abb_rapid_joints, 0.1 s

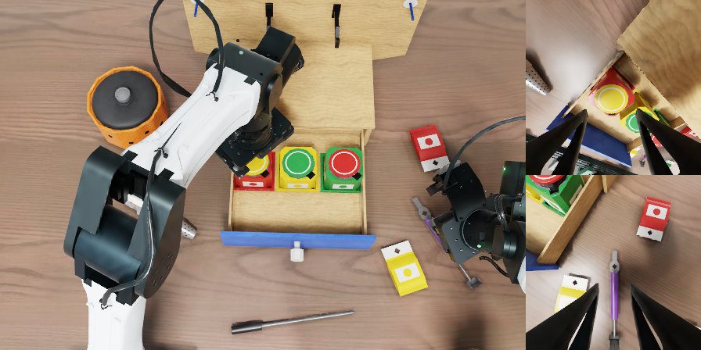R joints -7 71 30 -27 -17 -35, 254 -236 64, 41 24 -88, 49 -87 -1, 40. L joints -29 120 95 -66 0 -70, 352 64 96, -1 -1 -100, 68 -73 0, 65. Camera 11 34 915, 35 2 -94, 1 -100 -2
T_ROB_R: MoveAbsJ [-7.5,71.2,30.3,-26.7,-17.4,-34.5], vmax, fine, tool0;
T_ROB_R: g_MoveTo 40.1;
T_ROB_L: MoveAbsJ [-29.0,119.9,95.2,-65.8,0.4,-70.1], vmax, fine, tool0;
T_ROB_L: g_MoveTo 65.1;

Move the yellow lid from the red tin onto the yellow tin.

T_ROB_R: g_MoveTo 39.6;
T_ROB_L: MoveAbsJ [-28.8,119.9,93.3,-63.9,0.4,-70.0], vmax, fine, tool0;
T_ROB_L: g_MoveTo 66.4;
